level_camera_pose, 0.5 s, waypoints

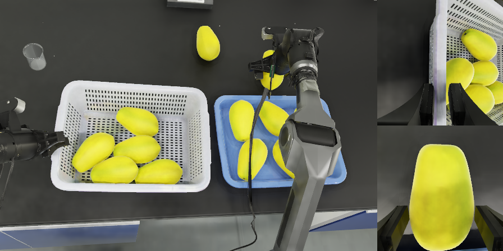R 368 805 563, 11 96 27, 98 -14 11, 66. L -168 754 297, 51 75 42, 82 -57 2, 15. Camera 859, 14 89 43, 99 -16 0
R592701391511596527598486511066 L458689324551575542582443502015

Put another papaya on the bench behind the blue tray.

R592702391511596527599486509084 L458690324551576541583444502000
